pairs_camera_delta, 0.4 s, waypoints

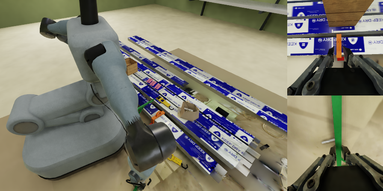R -43 569 788, -10 78 61, 81 42 -41, 18. L -363 -302 1434, 41 39 82, 61 55 -57, 27. Camera 973, 0 -71 -71

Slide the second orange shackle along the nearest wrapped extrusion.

R: position x=-1 y=-9 z=-9 rotation rx=+0.1 ry=+0.0 rz=+0.0 grip=-17 | L: position x=+7 y=+9 z=+9 rotation rx=-0.1 ry=+0.2 rz=+0.3 grip=+1
